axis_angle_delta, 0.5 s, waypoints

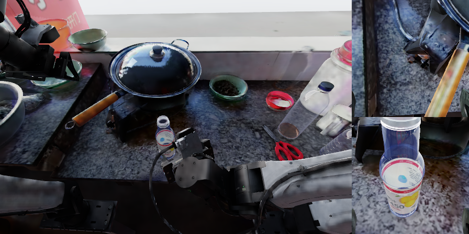R 157 13 142, 78 47 -42, 53 -84 4, 98. L 271 347 321, 47 -3 -88, -3 -100 2, 98. Camera -79 0 566, 65 5 -75, 5 -100 -3

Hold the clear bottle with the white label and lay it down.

right position: 5.4 5.1 -1.2; rotation: 0.45 0.21 0.87 3.6
left position: 0.0 0.0 0.0
